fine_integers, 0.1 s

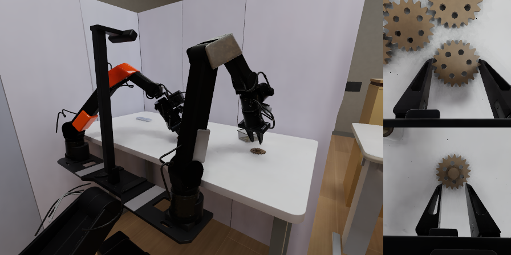R 342 -417 51, 40 -10 -91, -25 -97 0, 31. L 287 -92 15, 38 -29 -88, -63 -78 -2, 60. Camera -358 -608 306, 78 56 -28, 58 -81 0
34175,-41681,5113,29973,-3758,6474,3148,28682,-9235,1463,27418,-9849,7086,6000

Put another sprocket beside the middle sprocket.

34199,-41687,5124,29969,-3757,6490,3078,28944,-9161,1753,27342,-9883,7144,4392
